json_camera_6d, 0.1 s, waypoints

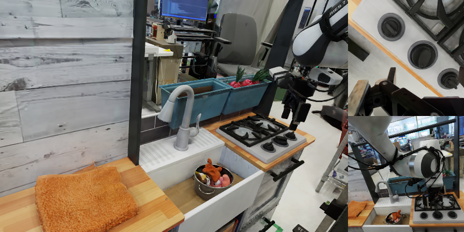R 391 28 776, -13 89 44, 16 -42 89, 87. Camera 519, 13 -89 -44
{"arm": {"position": [0.391, 0.028, 0.776], "rotation": [-0.978, -0.190, 0.090, 0.163, -0.417, 0.894], "gripper": 0.087}}

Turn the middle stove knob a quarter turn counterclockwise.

{"arm": {"position": [0.388, 0.048, 0.791], "rotation": [-0.977, -0.191, 0.094, 0.167, -0.418, 0.893], "gripper": 0.061}}
